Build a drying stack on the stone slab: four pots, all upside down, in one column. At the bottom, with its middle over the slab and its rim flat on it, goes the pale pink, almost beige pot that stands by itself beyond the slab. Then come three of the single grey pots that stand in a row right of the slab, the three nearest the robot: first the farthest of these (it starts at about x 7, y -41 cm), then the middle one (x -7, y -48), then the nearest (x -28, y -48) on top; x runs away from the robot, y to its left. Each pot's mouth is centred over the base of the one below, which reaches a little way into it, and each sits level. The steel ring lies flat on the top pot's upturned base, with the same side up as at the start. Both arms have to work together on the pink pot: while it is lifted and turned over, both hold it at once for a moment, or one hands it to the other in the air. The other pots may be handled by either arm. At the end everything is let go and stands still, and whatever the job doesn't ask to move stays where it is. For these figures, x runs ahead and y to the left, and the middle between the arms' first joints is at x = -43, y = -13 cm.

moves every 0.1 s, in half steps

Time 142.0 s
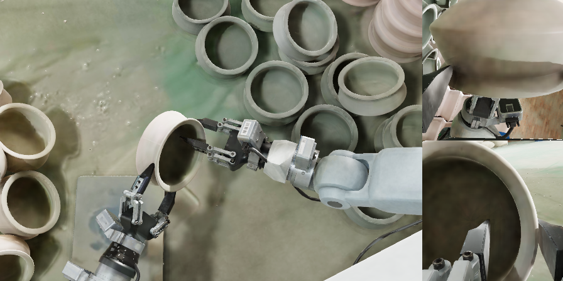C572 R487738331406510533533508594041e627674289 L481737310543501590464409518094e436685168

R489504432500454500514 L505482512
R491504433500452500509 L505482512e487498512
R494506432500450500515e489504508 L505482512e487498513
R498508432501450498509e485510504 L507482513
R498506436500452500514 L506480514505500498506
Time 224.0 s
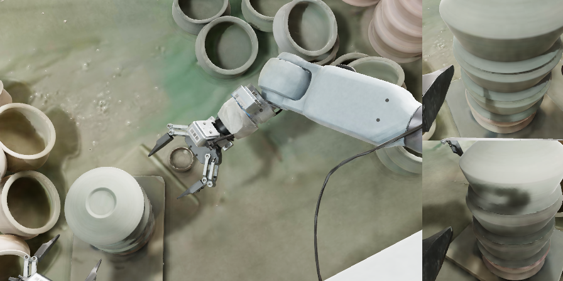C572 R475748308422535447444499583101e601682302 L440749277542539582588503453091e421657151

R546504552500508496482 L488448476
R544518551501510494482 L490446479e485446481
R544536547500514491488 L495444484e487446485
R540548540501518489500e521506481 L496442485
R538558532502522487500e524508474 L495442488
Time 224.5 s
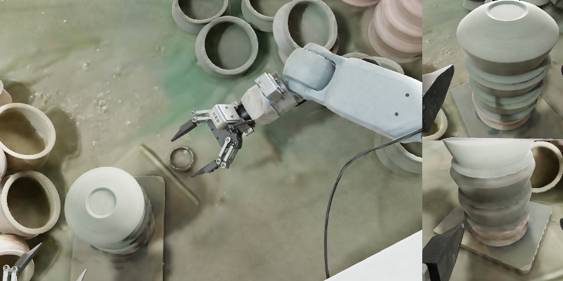C572 R485754320419540457453501588084e606680301 L437736272542539582588504453091e416642148

R532558530500524487500 L499444488
R530560524500524487500 L501448489e493448492
R527558522503524486500 L502450492e510466480
R527558518501524485500 L499452493
R521552515500524487500 L499454493
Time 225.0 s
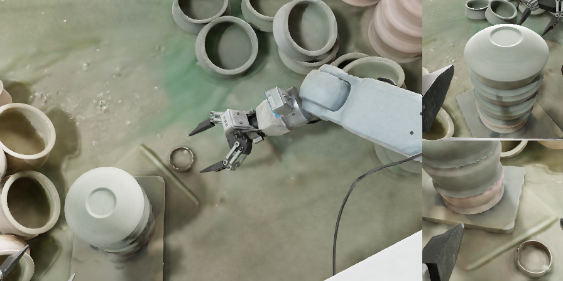C572 R490768326416550476474503597084e612682295 L436724269542539582588504453091e416631145

R521552513500524487500 L499458493
R520550510503524486500 L498460495
R518546509503524486500 L499462497e530502471
R515542505500524487500 L499464497e529502474
R513538504500522487500 L499466497
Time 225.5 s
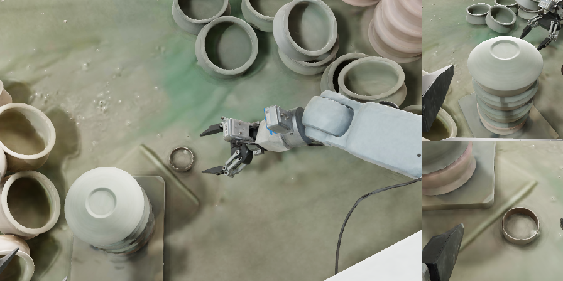C572 R493779330420559496496502600084e616683289 L435715267542539582588504453091e422629138

R511534501502520487500 L501472498
R505520498501514494500e505510478 L503482499
R506518496498510495500 L503484499
R509520504499512493500 L501484498
R508518502501510494500 L500484500
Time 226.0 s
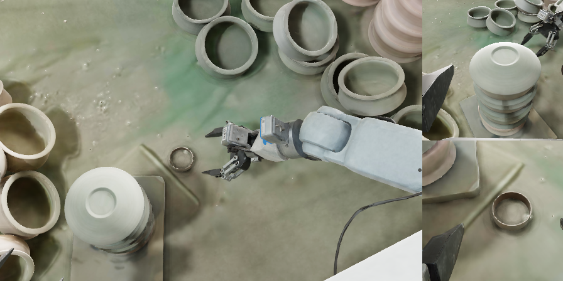C572 R495784331423564506509501600084e616685285 L435711266542539582588504453091e425629135

R505518498501508494500 L500484500
R507520499501510494500 L503484499
R506516501500508496500 L503488499
R508514497497504496500 L503490499
R508514502500504496500 L502490501
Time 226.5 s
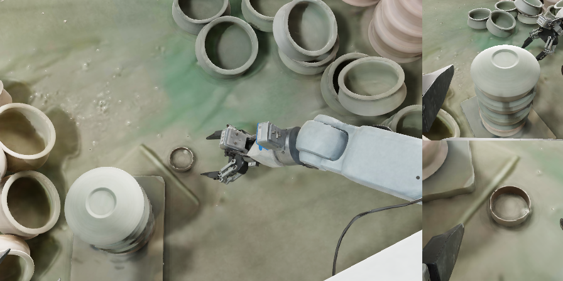C572 R495786331425566511514500599084e616686283 L434709266542539582588504453091e427628134

R508514502 L502492501
R507510499 L502494501
R507508499 L503496499
R507508499 L504498502
R507508499 L504498502
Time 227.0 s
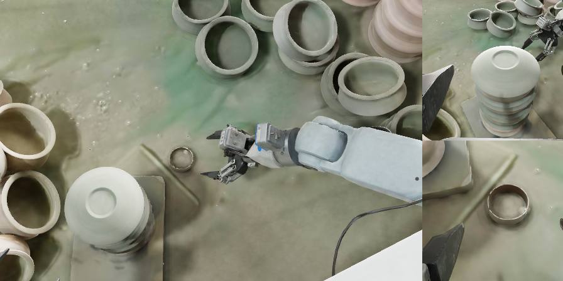C572 R495787331426566511515500599084e616687283 L434708266542538582588504453091e427628134

R507508499 L504498502
R507506499
R505504498
R503502499
hold
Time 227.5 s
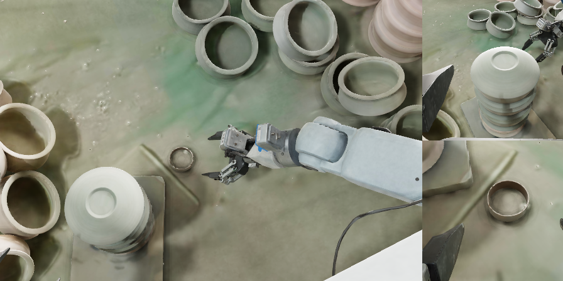C572 R495788331426567511515500599084e615687283 L434708266542538582588504453091e427628134

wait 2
R495508502
R486516502
R471522504
R465526507
R467528508
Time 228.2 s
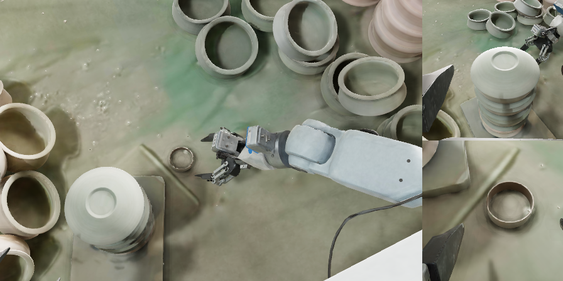C572 R491793332427567512515500599084e610690283 L435708266542538582588504453091e427628134

R470526505
R473524504
R475520505
R485512504
R487508504
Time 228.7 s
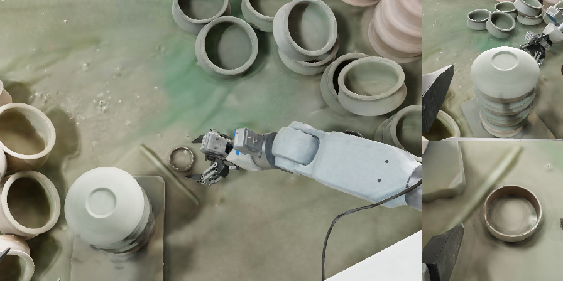C572 R486798333427567512516500599084e602693284 L435708266542538582588504453091e427628134

R485510504
R483508503
R486508502
R486506502
R487504500
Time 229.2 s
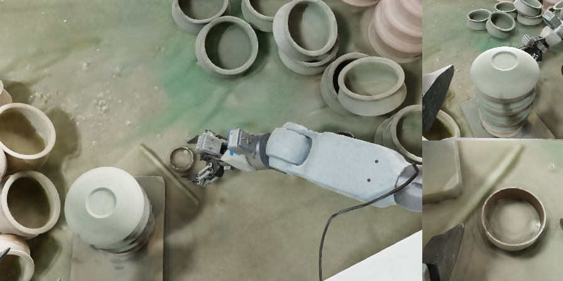C572 R483801333427567512516500599084e598694285 L435708266542538582588504453091e427628134

R488504501499500502488
R490504502499500502488
R492500503500500500460
R495498502500500500460
R493496501499498502460
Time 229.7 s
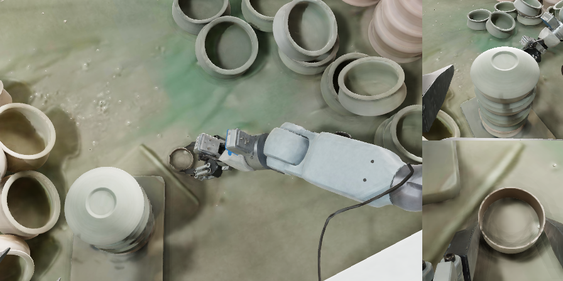C572 R482802333427567511516500599055e597694285 L435708266542538582588504453091e427628134

R494496499499498502460
R495496502500500500460
R496498500500500500460
R496498500
R498498499
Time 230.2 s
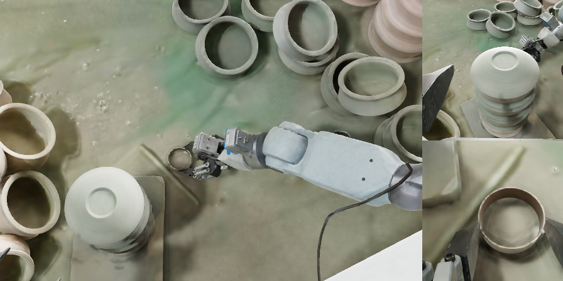C572 R481801333427567511515500599055e597694285 L435708266542538582588504453091e427628134

hold
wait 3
R500488500
R500474500
R500442500
R499418502
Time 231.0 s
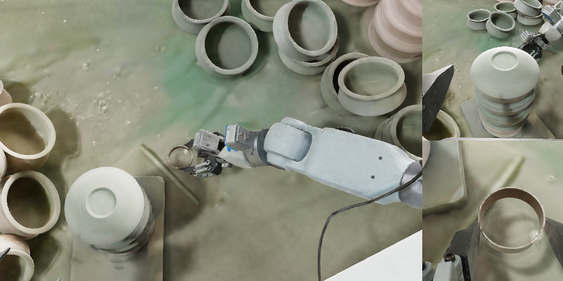C572 R482794333427568511515501599055e602692286 L435708266542538582588504453091e427628134

R493392501
R489380499503496504490
R486376493503494504490
R485376490501494503490
R476378481500494504490
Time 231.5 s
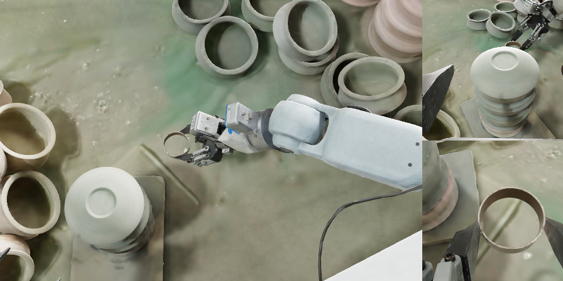C572 R481766332427568508512501599055e613686288 L435708266542538582588504453091e427628134

R471380477503494504490e521486504
R461388462503494504490e507494504
R454394450501494503490
R447406440501494503490
R437410437503494504490
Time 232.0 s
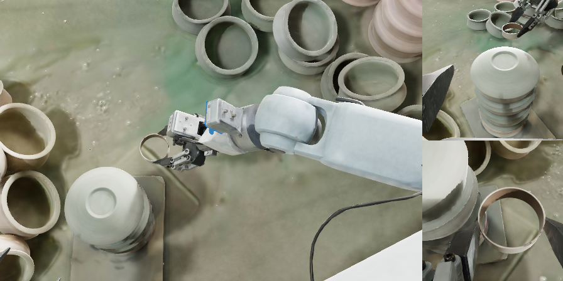C572 R473744322427568506508501600055e615684289 L435708266542538582588504453091e427628134

R435418429501494503490
R434422427501494503490e468444600
R446438435504492500490
R452448440504492500490
R466462456
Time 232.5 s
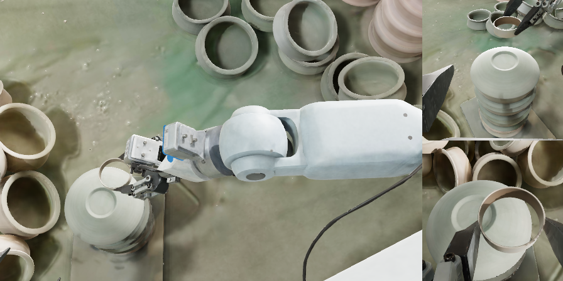C572 R457726304426567502504501600055e605675307 L435708266542538582588504453091e427628134

R476472472e472474538
R487488489e485484521
R493492496
hold
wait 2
R491506491
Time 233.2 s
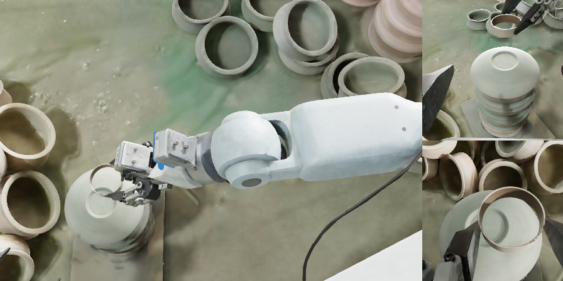C572 R455724301426567503504500600055e601672312 L435708266542538582588504453091e427628134

R482514478
R478528469e471500512
R478538469e467494517
R487542482
R492542489
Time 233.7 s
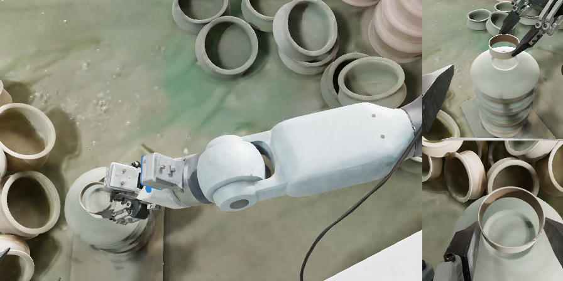C572 R450731295425566502503500600055e595673313 L435708266542538582588504453091e427628134

R498538499e488486514
R499532497e487478521
R500520504
R501514503
R499508502
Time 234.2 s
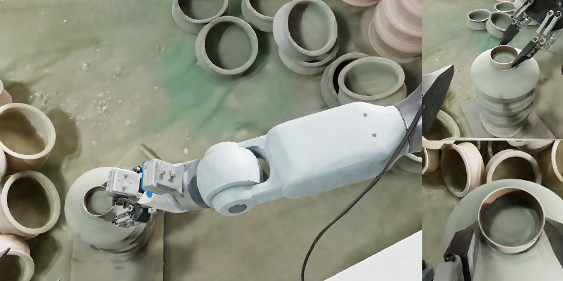C572 R450736295426567502503500600055e593671316 L435708266542538582588504453091e427628134

R500508500e490478520
R500506500500500500526e487472525
R504506502501498498526
R502504501501500498522
R499498502500500500507
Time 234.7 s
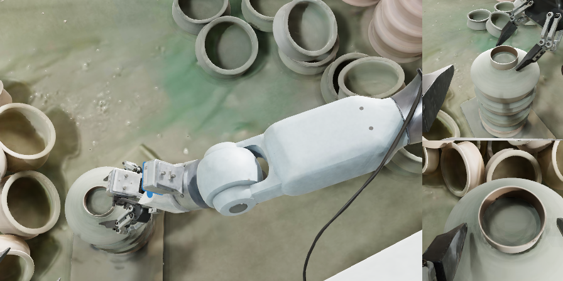C572 R450737295426567502503500600079e592667319 L435708266542538582588504453091e427628134

R506490501e498476517
R513478500e504466522
R530456504
R541440498
R546430498
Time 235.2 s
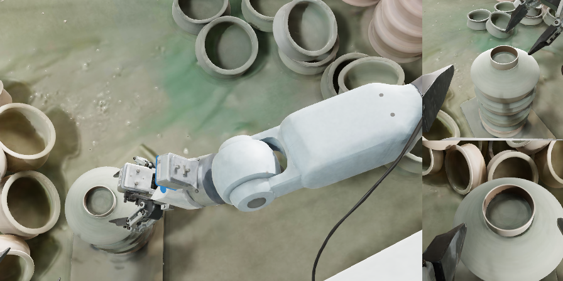C572 R457728295426567502503501600080e597660322 L435708266542538582588504453091e427628134

R542426496
R530442497e528450516
R519460498e512452520
R511482501
R504496500
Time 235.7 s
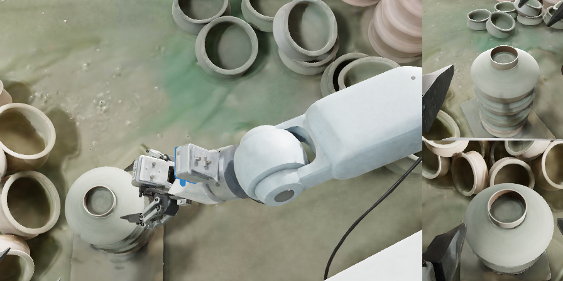C572 R463718294425567502503501600080e603651324 L435708266543538582588504453091e427628134

hold
hold
hold
hold
hold
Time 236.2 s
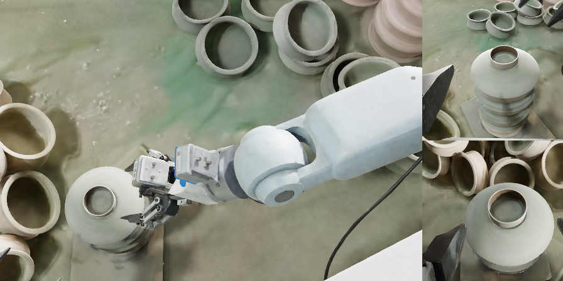C572 R463718294426567502503501600080e603651324 L435708266543538582588504453091e427628134

hold
hold
hold
hold
hold
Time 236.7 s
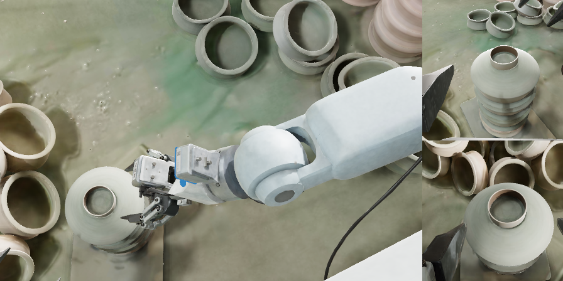C572 R463718294426567502503500600080e603651324 L435708266543538582588504453091e427628134

hold
hold
hold
hold
hold
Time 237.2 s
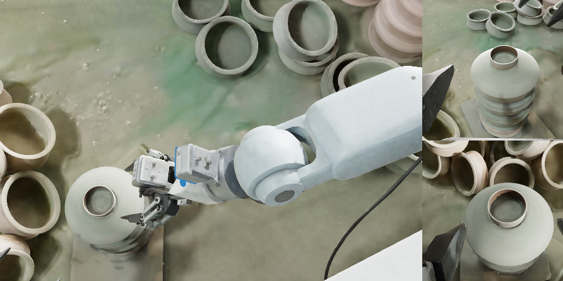C572 R463718294426567502503500600080e603651324 L435708266543538582588504453091e427628134

done
